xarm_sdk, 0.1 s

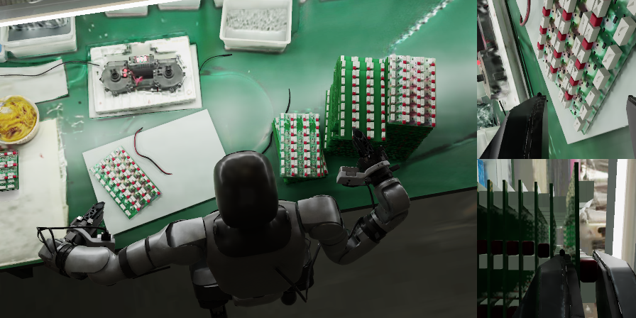R 190 -272 254, 96 27 -1, 1 1 100, 8. L 163 351 66, 72 -52 -46, -38 27 -89, 30. Camera -271 75 1504, 33 -6 -94, -17 -99 0
right.set_servo_cartesian([190.0, -271.6, 254.0, 90.4, 0.2, 105.6])
right.set_gripper_position(83)
left.set_servo_cartesian([162.9, 350.6, 65.7, -117.4, -0.1, -125.7])
left.set_gripper_position(324)

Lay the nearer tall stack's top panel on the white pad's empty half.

right.set_servo_cartesian([205.2, -276.9, 250.3, 91.7, -0.5, 105.1])
right.set_gripper_position(0)
left.set_servo_cartesian([162.8, 350.6, 65.6, -117.4, -0.1, -125.7])
left.set_gripper_position(319)
